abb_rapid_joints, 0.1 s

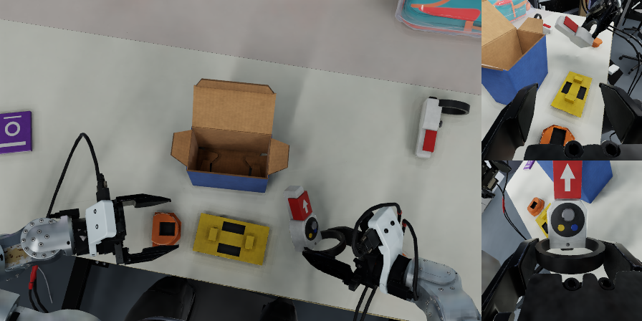R joints -55 -92 83 -14 90 6 52, 223 -121 93, 13 87 -48, 72 -42 -56, 62. L joints -29 106 -86 -31 -52 -48 -12, 183 106 121, 44 -86 -25, -88 -46 5, 62. Camera 115 -26 899, 24 7 -97, 28 -96 0
T_ROB_R: MoveAbsJ [-55.3,-92.5,83.3,-13.9,90.4,5.6,52.0], vmax, fine, tool0;
T_ROB_R: g_MoveTo 61.7;
T_ROB_L: MoveAbsJ [-28.9,106.2,-85.7,-31.2,-51.7,-48.3,-12.0], vmax, fine, tool0;
T_ROB_L: g_MoveTo 61.9;

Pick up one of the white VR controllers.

T_ROB_R: MoveAbsJ [-53.9,-87.4,83.0,-15.2,88.4,0.3,52.8], vmax, fine, tool0;
T_ROB_R: g_MoveTo 50.0;
T_ROB_L: MoveAbsJ [-30.0,101.7,-85.7,-28.5,-61.6,-47.2,-22.5], vmax, fine, tool0;
T_ROB_L: g_MoveTo 62.0;
